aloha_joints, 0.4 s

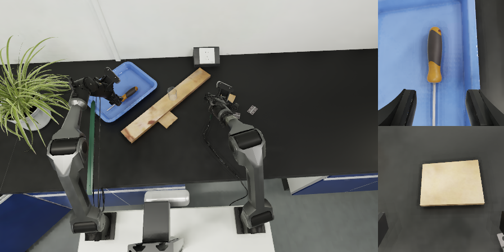R joints 15 129 -87 -53 31 85, 536 -237 47, 63 -27 -73, -45 -89 -5, 96. L joints 2 126 -109 -19 52 60, 545 262 129, 48 -23 -85, -71 -67 -22, 46. Camera -83 -50 968, 47 -2 -88, -4 -100 0
[0.040, 2.198, -1.895, -0.330, 0.914, 1.048, 0.47, 0.261, 2.254, -1.518, -0.927, 0.536, 1.478, 0.99]

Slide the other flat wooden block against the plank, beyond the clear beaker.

[0.040, 2.198, -1.895, -0.330, 0.914, 1.048, 0.48, 0.255, 2.242, -1.518, -0.968, 0.558, 1.488, 1.00]
